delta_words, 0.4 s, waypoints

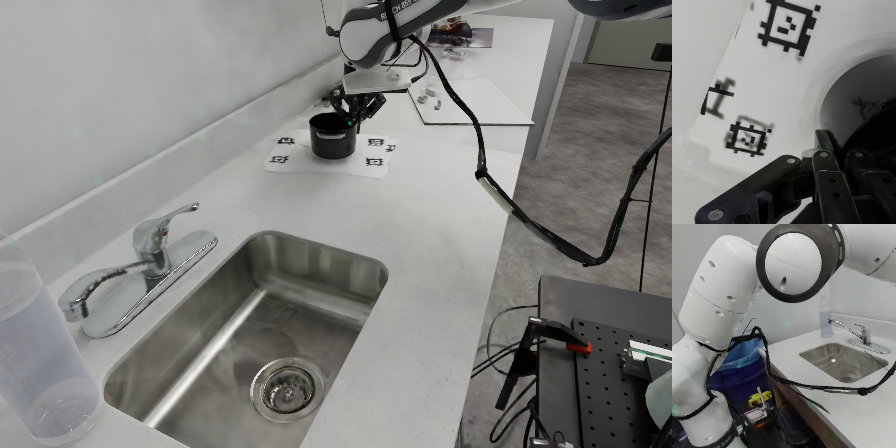R 46 401 969, -6 98 19, -97 -1 -25, 7. Camera 460, 0 57 82, 100 0 0

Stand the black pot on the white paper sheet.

R left 2 down 2 away 3 tipaway 1 close 3
